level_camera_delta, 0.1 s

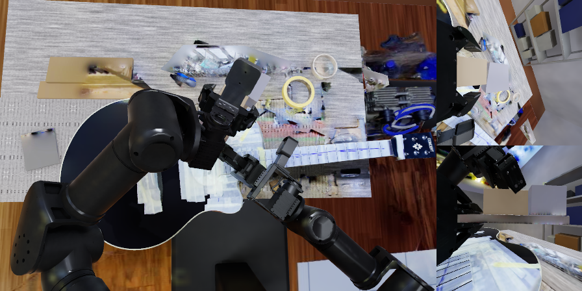R 50 703 94, -80 1 60, -1 100 -2, 18. L 92 650 190, 30 77 56, 88 0 -47, 92. Camera 869, 9 99 13, 100 -9 0

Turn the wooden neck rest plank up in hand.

R499500500500500500482 L497473496500500500501
